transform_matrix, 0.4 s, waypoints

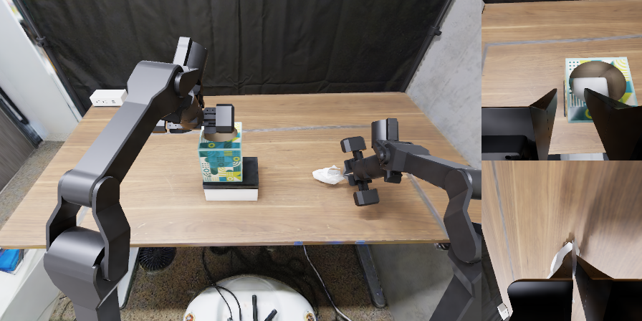R 479 -288 65, 53 12 -84, -83 -14 -54, 0. L 486 132 252, 57 -1 -82, -3 -100 -1, 34. Camera 9 27 637, 69 0 -73, -2 -100 -2
right matrix: 0.179 -0.828 0.531 0.479 -0.984 -0.138 0.116 -0.288 -0.023 -0.543 -0.839 0.065; gripper: 0.000
left matrix: 0.818 -0.032 0.574 0.486 -0.033 -0.999 -0.008 0.132 0.574 -0.012 -0.819 0.252; gripper: 0.034

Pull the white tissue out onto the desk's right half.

right matrix: 0.181 -0.828 0.530 0.479 -0.983 -0.141 0.115 -0.288 -0.021 -0.542 -0.840 0.065; gripper: 0.036
left matrix: 0.817 -0.032 0.576 0.488 -0.033 -0.999 -0.009 0.133 0.576 -0.012 -0.817 0.250
